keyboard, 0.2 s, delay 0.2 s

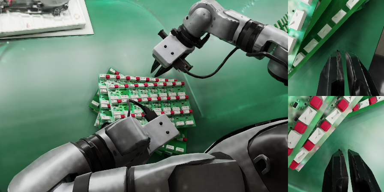R 276 705 456, -27 92 -30, -75 0 67, 7. L 222 700 246, 33 91 24, 62 -1 -79, 7. Camera 724, 29 84 46, 94 -33 0

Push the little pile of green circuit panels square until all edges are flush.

R> x1 L> f1 x1
